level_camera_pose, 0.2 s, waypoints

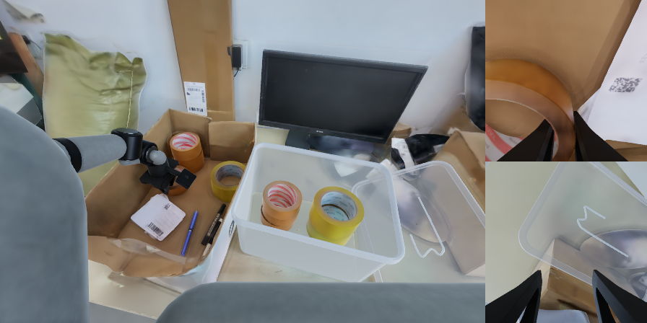R 451 334 200, 0 100 0, -46 0 89, 44. L -234 593 457, 0 100 0, -38 0 -93, 16. Base. Camera 620, 0 72 70, 100 0 0
R613583300500600500454500589044 L441648364500600500462500407016 B500500500

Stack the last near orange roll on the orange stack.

R613583300500600500454501589045 L442648364500600500462501407000
